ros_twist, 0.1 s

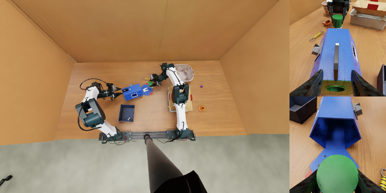R 435 -27 95, -24 81 -53, 95 31 5, 43. L 348 225 143, 30 -89 -36, -95 -32 1, 39. Camera 19 35 896, 35 -1 -94, -2 -100 0

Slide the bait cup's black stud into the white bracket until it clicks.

right_twist: {linear: {x: 0.002, y: 0.010, z: -0.023}, angular: {x: 0.02, y: 0.00, z: -0.03}}
right_gripper: {position: 0.000}
left_twist: {linear: {x: 0.012, y: 0.002, z: 0.004}, angular: {x: 0.01, y: -0.03, z: 0.02}}
left_gripper: {position: 0.040}
